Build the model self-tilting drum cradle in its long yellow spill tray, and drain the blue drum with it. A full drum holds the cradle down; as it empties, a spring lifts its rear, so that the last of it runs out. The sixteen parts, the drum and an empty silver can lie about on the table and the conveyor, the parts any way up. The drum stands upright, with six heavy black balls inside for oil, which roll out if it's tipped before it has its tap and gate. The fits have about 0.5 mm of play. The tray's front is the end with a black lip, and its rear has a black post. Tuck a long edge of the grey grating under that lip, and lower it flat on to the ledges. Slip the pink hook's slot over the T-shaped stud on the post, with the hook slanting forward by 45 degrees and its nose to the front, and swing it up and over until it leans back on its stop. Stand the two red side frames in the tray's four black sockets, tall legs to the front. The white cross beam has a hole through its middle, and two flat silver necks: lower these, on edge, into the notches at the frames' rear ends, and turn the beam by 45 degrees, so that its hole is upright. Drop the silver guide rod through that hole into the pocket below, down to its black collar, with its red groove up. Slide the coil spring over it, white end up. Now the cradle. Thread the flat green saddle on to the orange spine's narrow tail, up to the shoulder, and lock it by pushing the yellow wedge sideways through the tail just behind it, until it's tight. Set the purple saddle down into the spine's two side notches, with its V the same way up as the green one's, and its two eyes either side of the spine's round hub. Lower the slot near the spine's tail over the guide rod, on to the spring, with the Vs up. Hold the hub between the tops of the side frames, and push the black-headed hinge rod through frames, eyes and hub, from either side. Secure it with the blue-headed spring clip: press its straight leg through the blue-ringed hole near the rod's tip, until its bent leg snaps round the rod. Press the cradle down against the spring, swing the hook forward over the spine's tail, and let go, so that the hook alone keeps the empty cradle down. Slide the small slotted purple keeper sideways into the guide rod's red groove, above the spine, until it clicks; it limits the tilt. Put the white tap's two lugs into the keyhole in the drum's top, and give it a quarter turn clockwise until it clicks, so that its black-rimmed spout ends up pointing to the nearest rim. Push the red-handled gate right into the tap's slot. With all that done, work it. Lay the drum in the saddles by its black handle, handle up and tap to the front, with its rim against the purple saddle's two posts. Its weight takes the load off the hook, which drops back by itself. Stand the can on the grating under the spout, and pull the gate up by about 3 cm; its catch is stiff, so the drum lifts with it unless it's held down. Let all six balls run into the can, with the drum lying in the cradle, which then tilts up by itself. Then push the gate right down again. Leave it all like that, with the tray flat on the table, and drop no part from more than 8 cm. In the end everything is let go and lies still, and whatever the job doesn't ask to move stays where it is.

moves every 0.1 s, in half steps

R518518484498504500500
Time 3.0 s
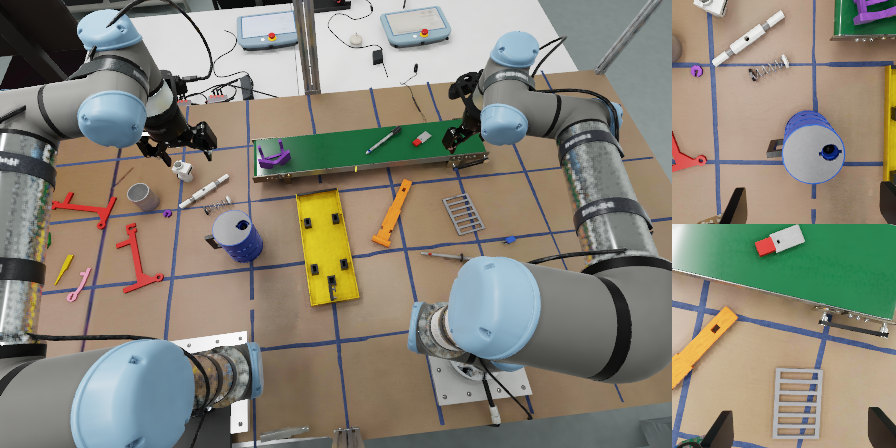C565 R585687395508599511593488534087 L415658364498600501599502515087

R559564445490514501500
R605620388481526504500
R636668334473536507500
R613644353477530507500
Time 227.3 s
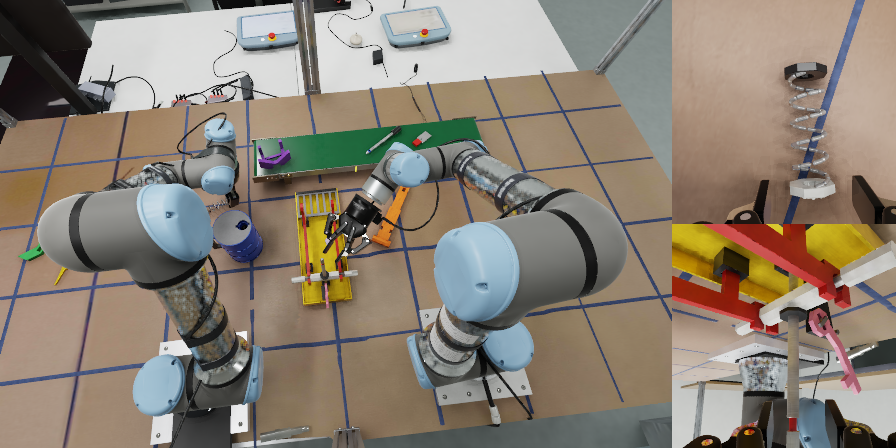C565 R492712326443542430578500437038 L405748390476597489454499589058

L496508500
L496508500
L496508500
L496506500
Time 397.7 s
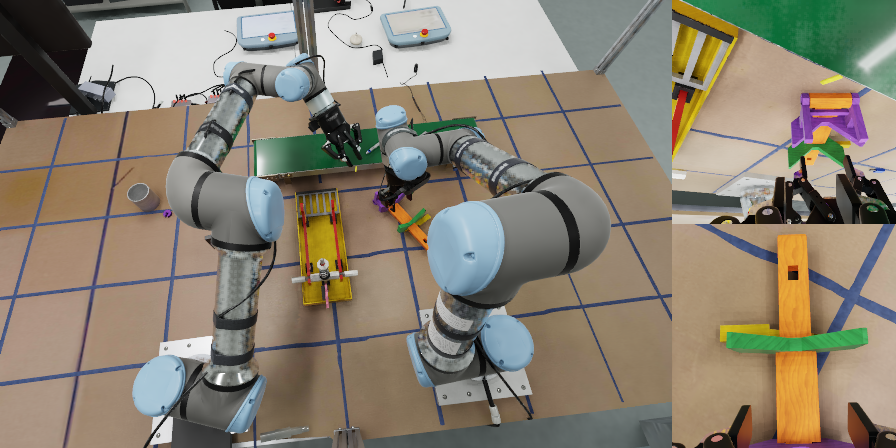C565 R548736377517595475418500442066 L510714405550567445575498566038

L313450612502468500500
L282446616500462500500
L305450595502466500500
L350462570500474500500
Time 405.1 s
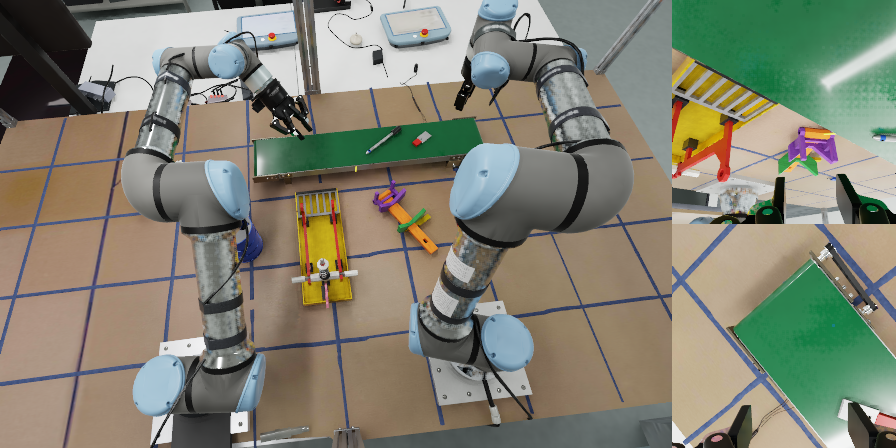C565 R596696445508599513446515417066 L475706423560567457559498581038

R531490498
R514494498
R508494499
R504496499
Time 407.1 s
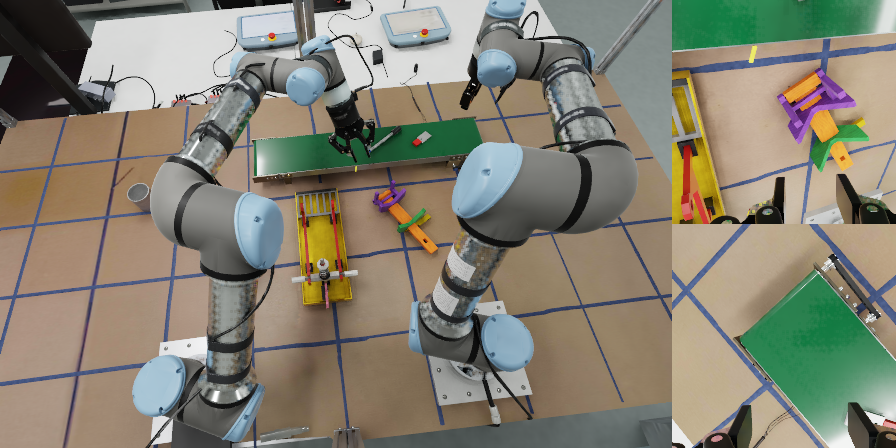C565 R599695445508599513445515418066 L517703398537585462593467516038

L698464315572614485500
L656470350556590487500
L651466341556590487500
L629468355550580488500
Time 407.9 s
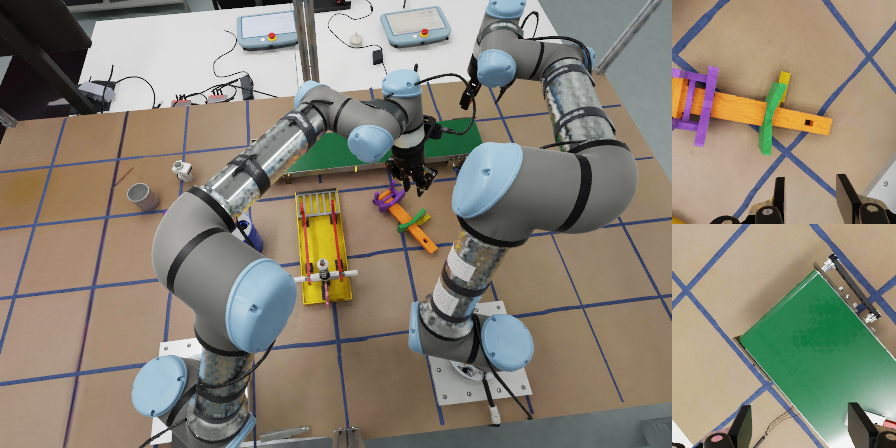C565 R599695445508599513445515418066 L550696365525595480574468441038

L510496485504508499500
L505498493
L503498494
hold
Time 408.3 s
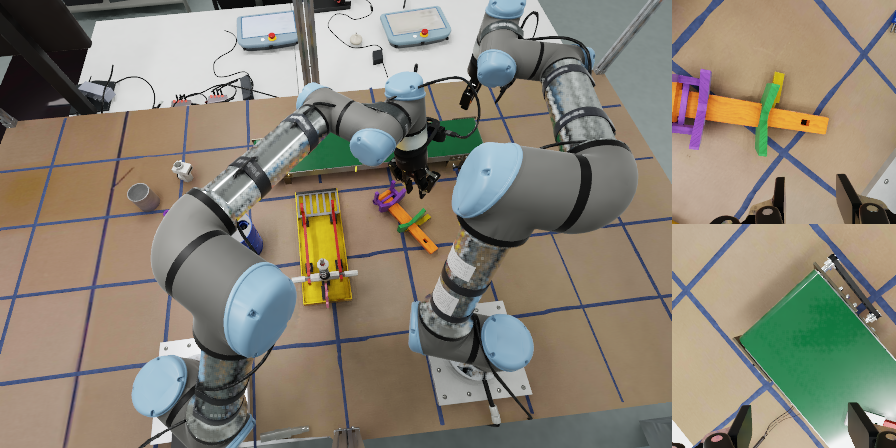C565 R599695445508599513445515418066 L551696364525595481572469439038

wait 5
L500502502
L500506504502506500500
L499510506504512499500
L499518510506522497500
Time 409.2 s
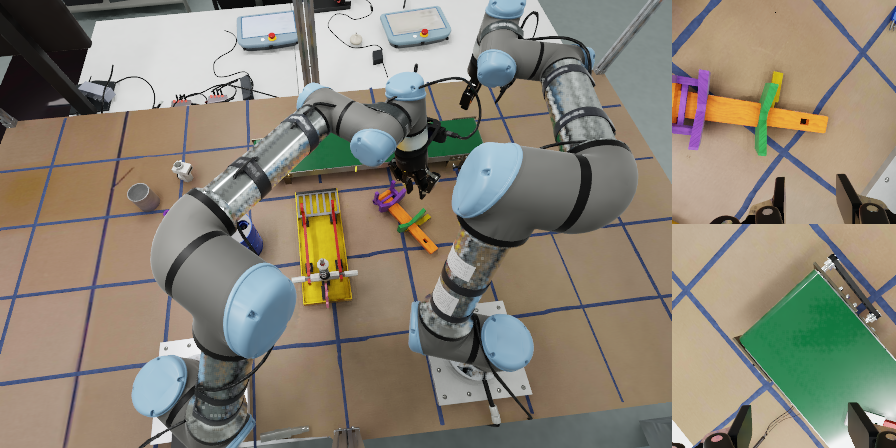C565 R599695445508599513445515418066 L551696363525595481571469437038

L500528512509530495500
L500536516511540493500
L498544518511548493500
L498552520513556492500
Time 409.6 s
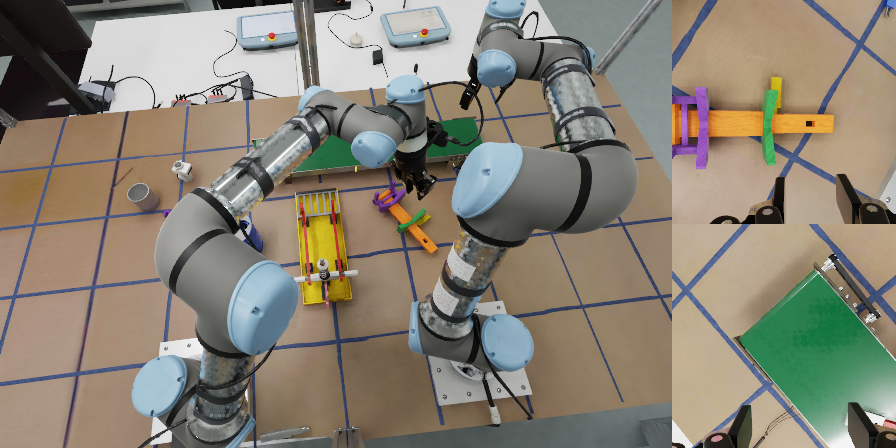C565 R599695445508599513445515418066 L551699365524595481560470425038

L497558522515564490500
L497562524515570490500
L495568524518576488500
L495570526518580488500
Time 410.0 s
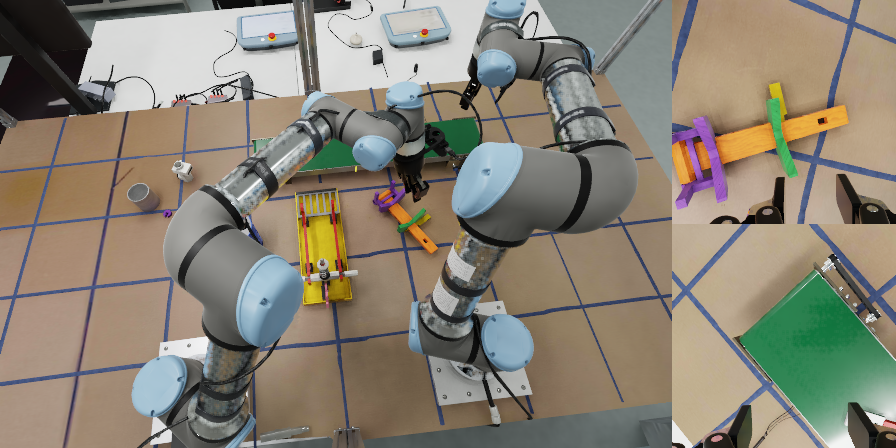C565 R599695445508599513445515418066 L551706367523595481535473410038

L493574525518584488500
L493576525518586488500
L493578525518588488500
L493578525518588486500
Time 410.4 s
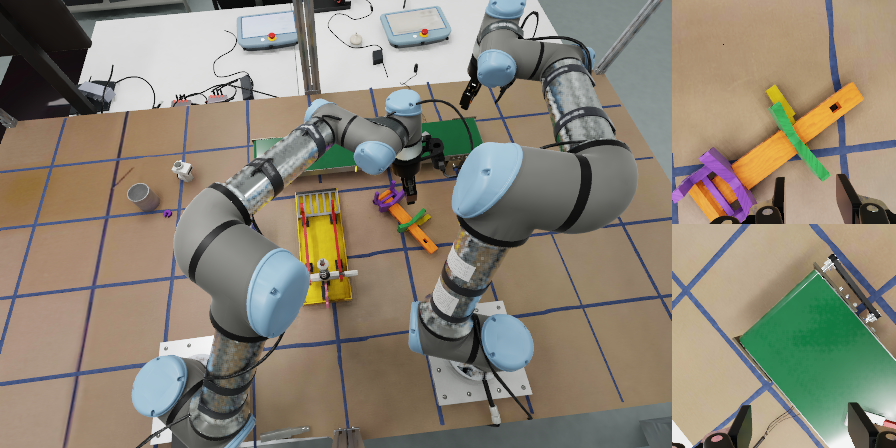C565 R599695445508599513445515418066 L550714370521596480500480402038

L493578525518588486500
L493578523518588486500
L491576523516586488500
L491574521516582488500
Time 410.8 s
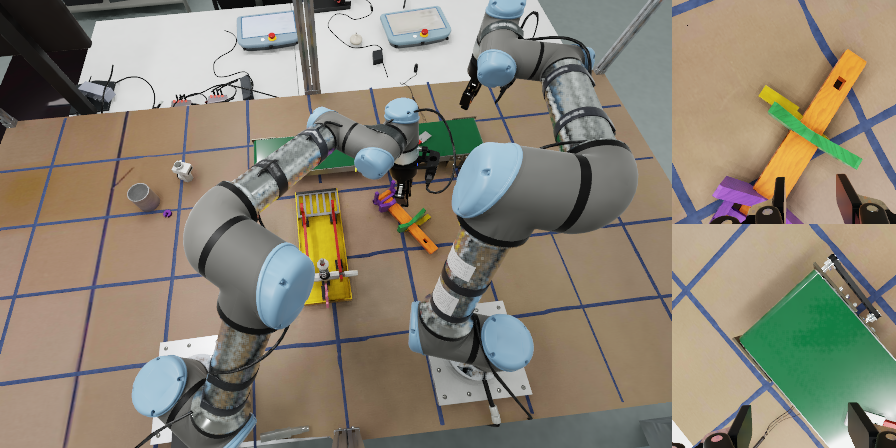C565 R599695445508599513445515418066 L549723373519596480463488408038

L492572519513580490500
L492568517513574490500
L492562515511568491500
L492556513511562491500
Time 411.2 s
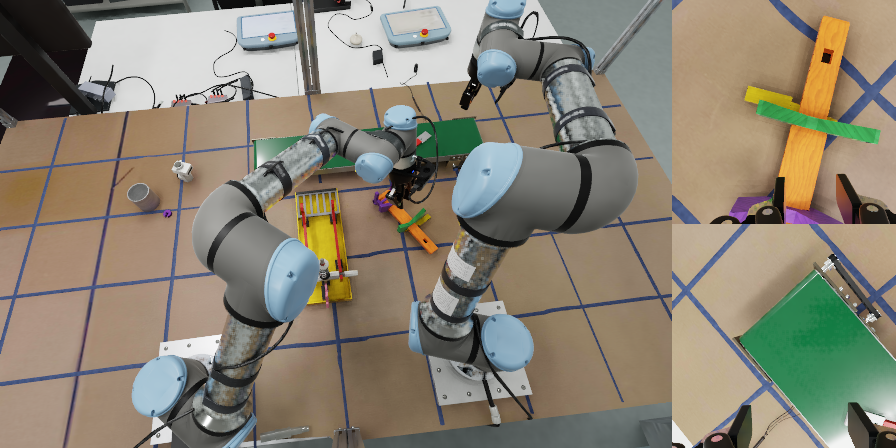C565 R599695445508599513445515418066 L549731375517596479436495423038

L493550511509554493500
L493544509507546493500
L495536509505538495500
L495528507504528497500
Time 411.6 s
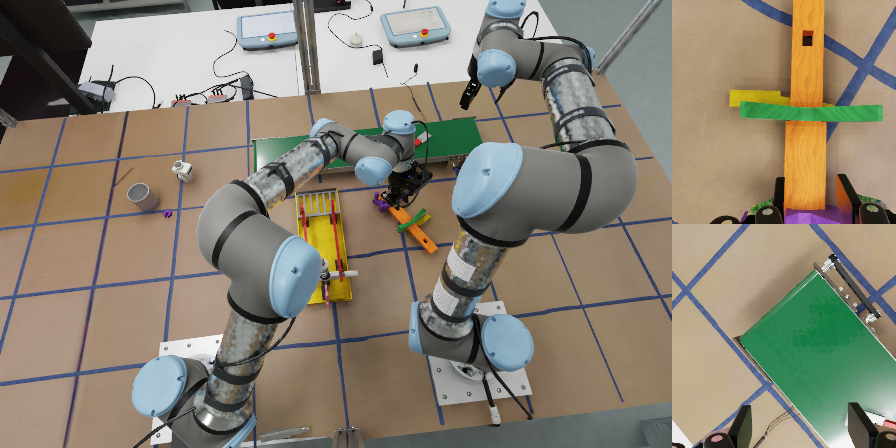C565 R599695445508599513445515418066 L548736376516597479422499438038

L497518506502518498500
L498512504502510498500
L498508502
L500504502
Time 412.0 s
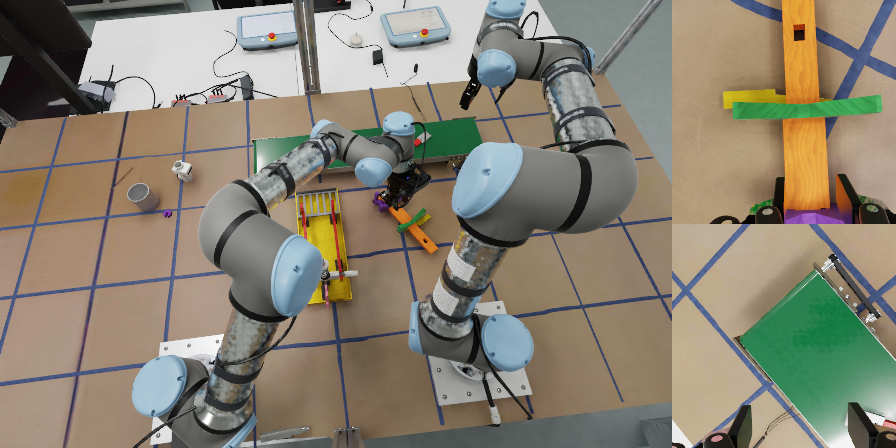C565 R599695445508599513445515418066 L548737377515597479418501442038

L498504500
L500504502
L500502502
hold
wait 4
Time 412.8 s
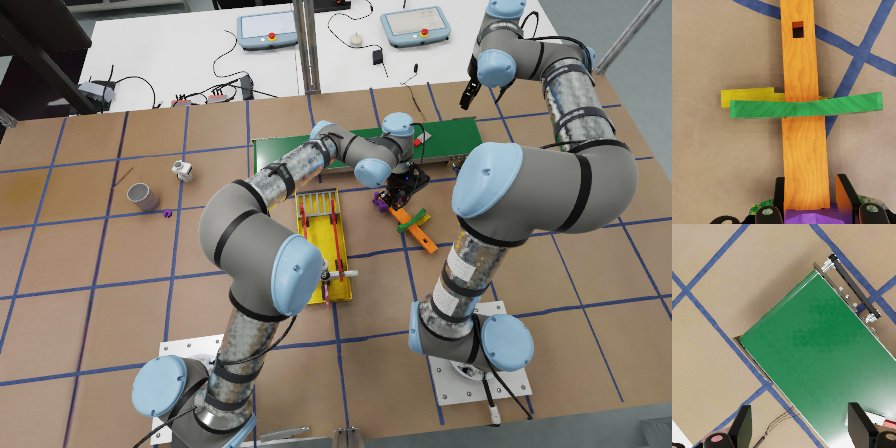C565 R599695445508599513445515418066 L548738377515597479418501443038

hold
hold
L503508494500500500528
L505516491500500500528
L508524487500500500528
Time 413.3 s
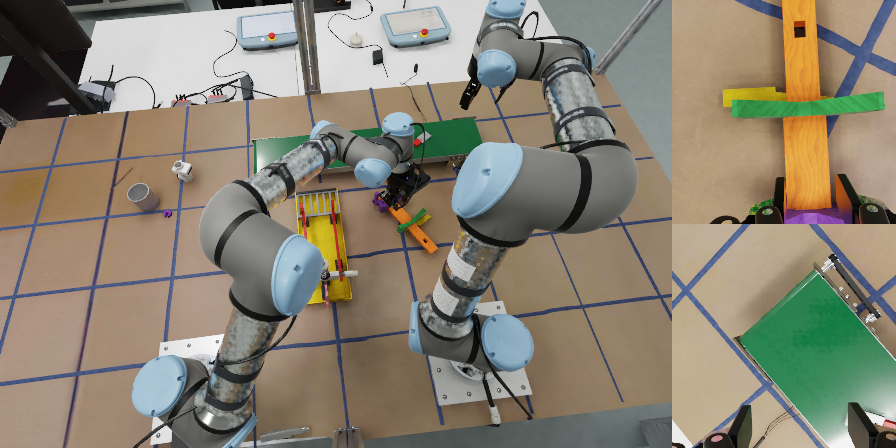C565 R599695445508599513445515418066 L548738377516597480418501442043

L510530483500500500528
L510526485500500500517
L508526487
L508526487
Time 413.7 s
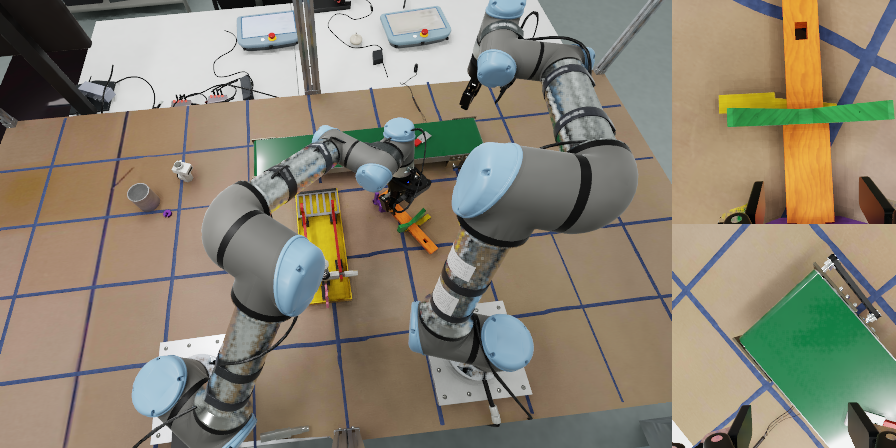C565 R599695445508599513445515418066 L549741375516597480418501442065

L508524487
L508524487
L507524489
L507522489
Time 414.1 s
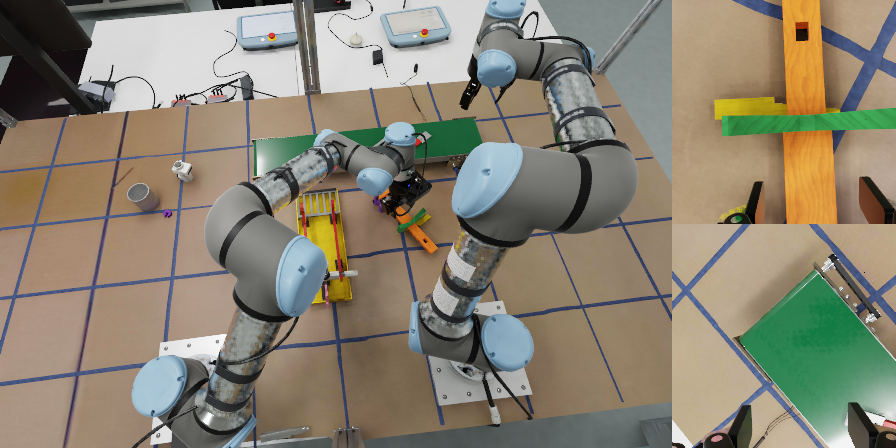C565 R599695445508599513445515418066 L550744374516597480418501442066

L505520491
L505520491
L503518490
L503516492
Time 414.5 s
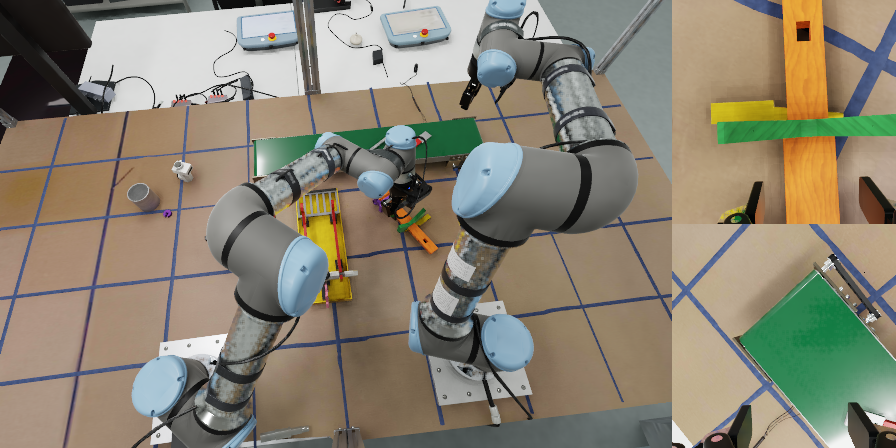C565 R599695445508599513445515418066 L550746374516597480418501442066

L503516492
L503514494
L503514494
L503512494
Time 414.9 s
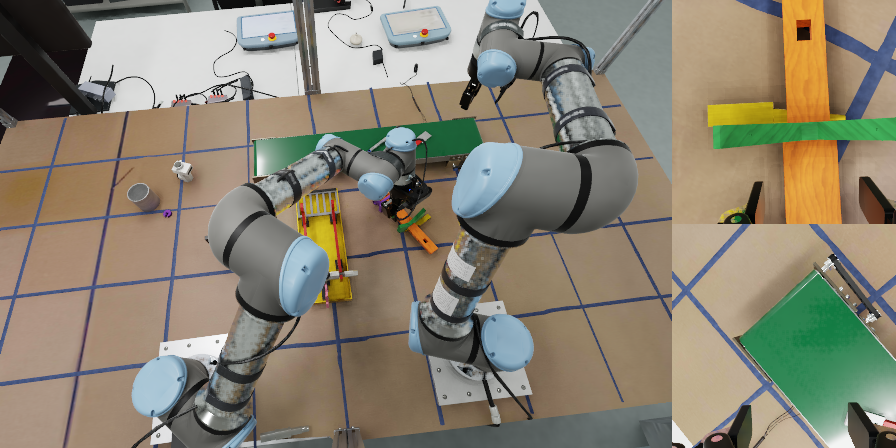C565 R599695445508599513445515418066 L551747373516597480418501442066

L503510494
L503510494
L501510494
L501510494
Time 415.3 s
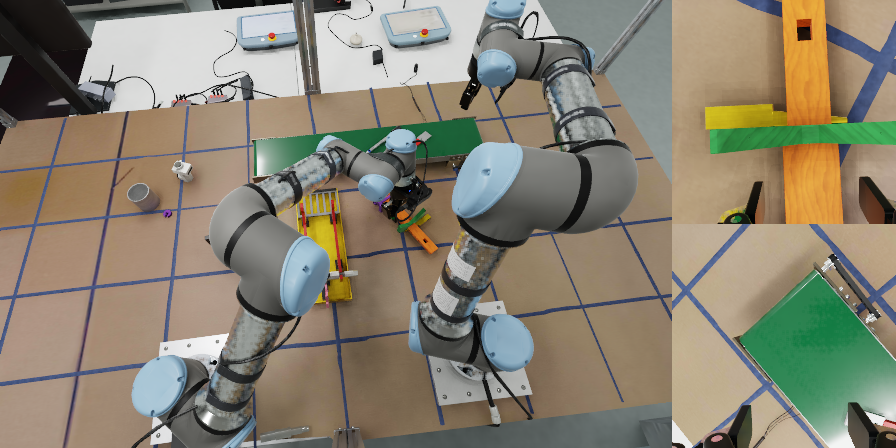C565 R599695445508599513445515418066 L551749373516597480418501442066

L500510496
L500508496
L500508496
L500508496
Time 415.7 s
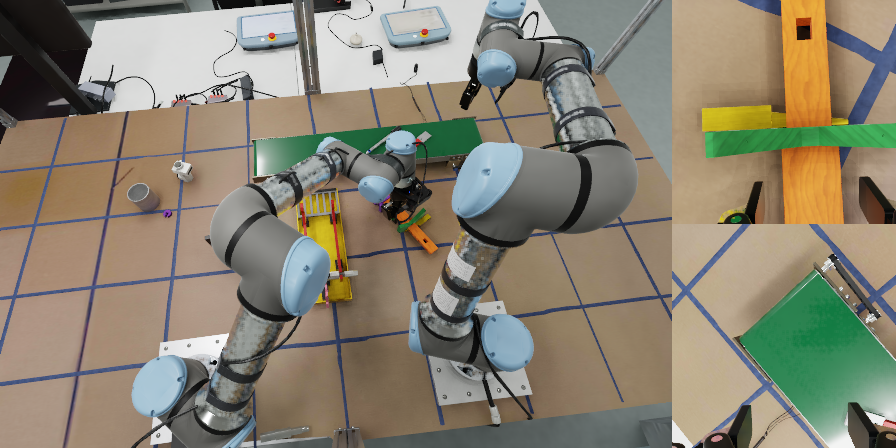C565 R599695445508599513445515418066 L551750372516597480418501442066

L502508496
L502508496
L500506498
L500504498
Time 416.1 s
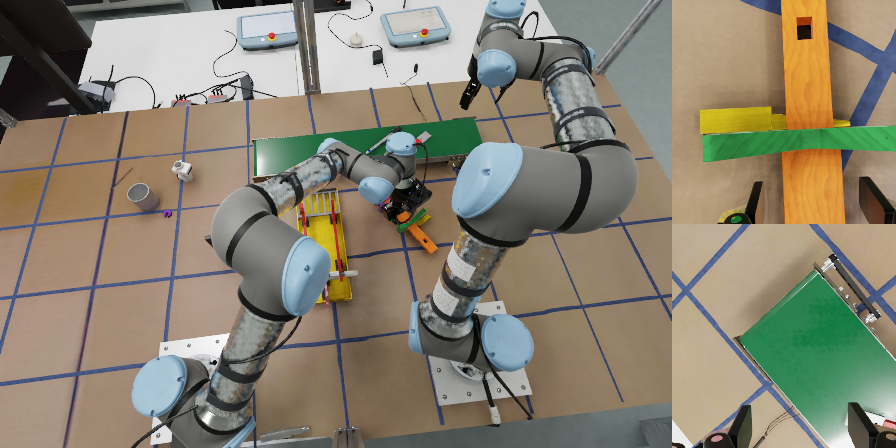C565 R599695445508599513445515418066 L551750372516597480418501442066

hold
hold
hold
L500500498500500502460
L500500498500500500460
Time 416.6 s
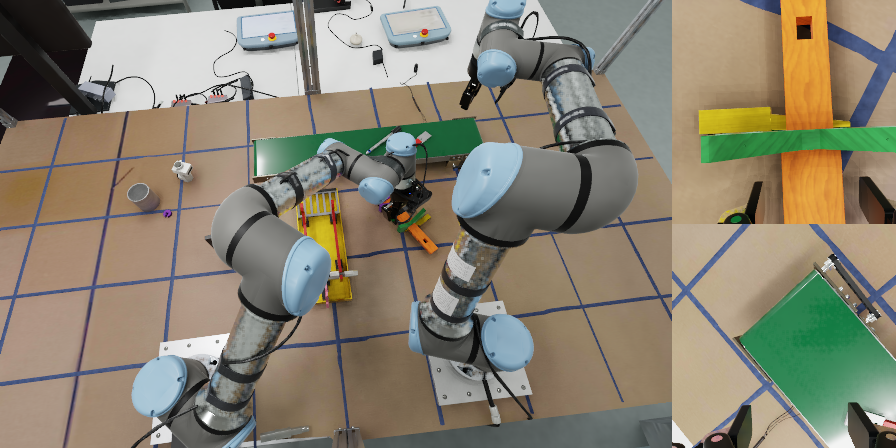C565 R599695445508599513445515418066 L551751372516597480418501442066

L500500500500500500460
hold
L500500502500500500460
L500500502500500500461
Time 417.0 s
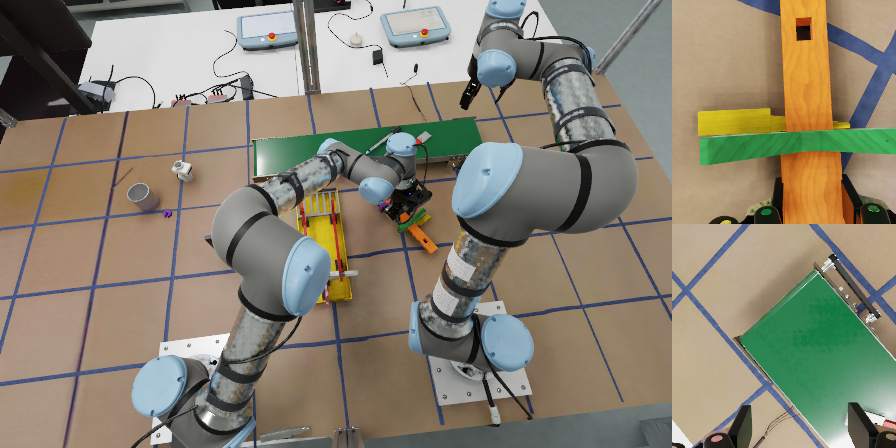C565 R599695445508599513445515418066 L551751372515597480418501442039

L500500502500500500461
L500500500500500500461
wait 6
L500488500
L500476502
L500464502
L500452502
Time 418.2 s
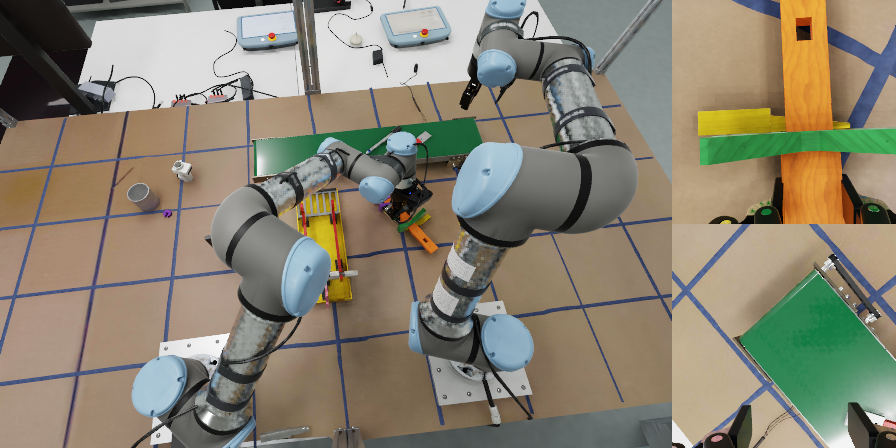C565 R599695445508599513445515418066 L551749372515597479418500442039

L502446502
L500452502
L500464502
L500474502
